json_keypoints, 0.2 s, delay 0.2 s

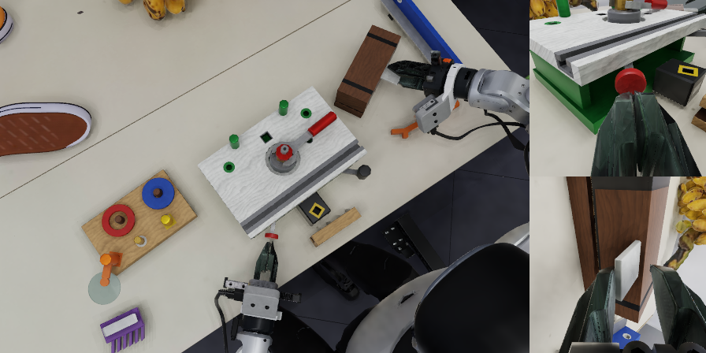R 321 -280 69, 79 37 -49, 44 21 87, 25. L 210 78 56, 70 -71 -10, -71 -70 1, 0. Camera 164 128 771, 20 -15 -97, -59 -81 1
{"right": {"points": [226.7, -324.4, 128.6, 311.6, -285.2, 50.1, 331.4, -275.7, 88.8]}, "left": {"points": [125.9, 163.5, 67.3, 202.6, 71.3, 56.0, 216.9, 85.4, 55.7]}}

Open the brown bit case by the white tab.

{"right": {"points": [263.7, -305.1, 168.6, 339.6, -268.6, 80.3, 363.2, -257.6, 116.3]}, "left": {"points": [125.8, 163.5, 67.2, 202.6, 71.4, 56.1, 216.8, 85.5, 55.7]}}
